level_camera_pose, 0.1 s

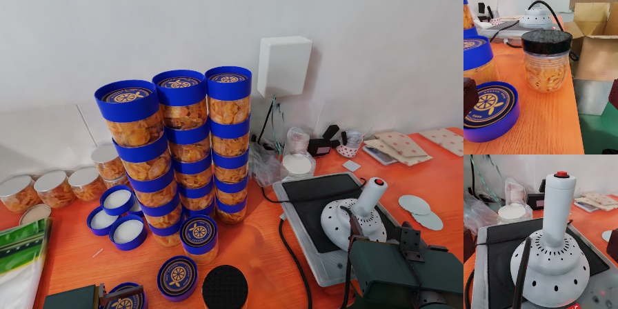R 289 380 244, 16 24 96, 99 -2 -16, 86. L -171 483 121, 91 21 36, 37 0 -93, 86. Base. Camera 596, 0 63 77, 100 0 0
R572595311516524596599498484086 L457621280591521536537500407086 B500500500

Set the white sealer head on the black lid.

R577595313525520595597499475086
